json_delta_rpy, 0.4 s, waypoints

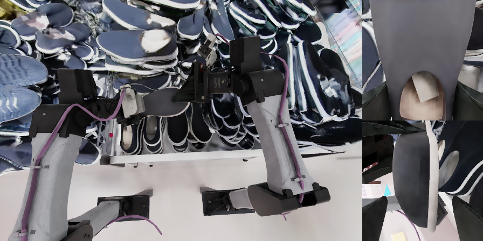R 334 -27 358, 20 90 -38, 38 -43 -82, 74. L 334 101 301, 31 -81 -50, -93 -16 -33, 56. Camera 109 -5 764, 35 -4 -94, -5 -100 3

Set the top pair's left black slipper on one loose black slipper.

{"right": {"position": {"x": -2.1, "y": 16.2, "z": -7.0}, "rotation": {"roll": -0.9, "pitch": 1.3, "yaw": -2.2}, "grip": 0.76}, "left": {"position": {"x": -0.1, "y": 0.1, "z": -0.1}, "grip": 0.48}}
